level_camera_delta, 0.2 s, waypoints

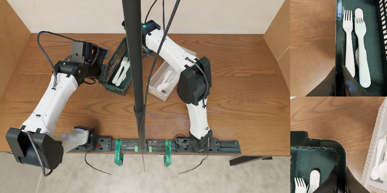R -8 626 589, 5 86 51, 94 14 -31, 8. L -179 619 468, 30 77 56, 93 -9 -37, 8. Camera 838, -1 88 48, 100 1 0

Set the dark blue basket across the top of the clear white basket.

R528495491500507500492 L517499512502515503492
